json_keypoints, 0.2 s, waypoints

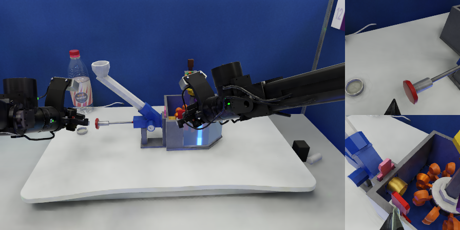R 414 -50 121, 69 53 -50, 61 -79 0, 0. L 445 231 109, 80 -45 -41, -47 -88 6, 0. Camera -209 29 465, 88 -6 -48, -7 -100 0
{"right": {"points": [332.0, -113.6, 180.9, 408.2, -41.9, 121.4, 420.4, -57.7, 121.3]}, "left": {"points": [349.3, 285.5, 157.8, 440.0, 222.6, 109.7, 449.4, 240.2, 108.5]}}

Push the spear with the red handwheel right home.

{"right": {"points": [332.1, -113.9, 180.8, 408.1, -41.9, 121.4, 420.4, -57.7, 121.3]}, "left": {"points": [354.8, 286.8, 139.4, 445.5, 220.5, 96.2, 455.7, 237.7, 95.7]}}
